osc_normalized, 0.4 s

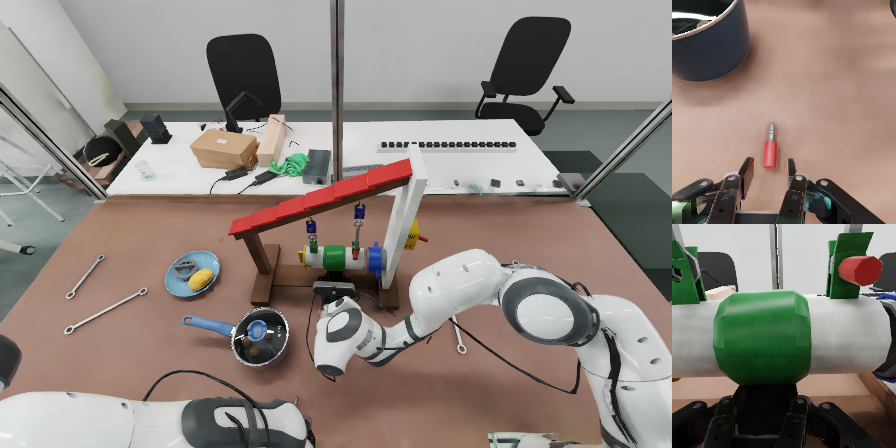R 522 9 91, 95 -3 -30, -4 -100 -3, 41. L 90 120 43, 47 0 -88, -4 -100 -2, 36. Camera 69 1 930, 63 0 -78, 0 -100 0

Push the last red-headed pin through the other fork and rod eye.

[0.000, 0.000, 0.000, 0.000, 0.000, 0.000, 0.97, 0.001, -0.002, 0.001, 0.000, 0.000, 0.000, 0.16]
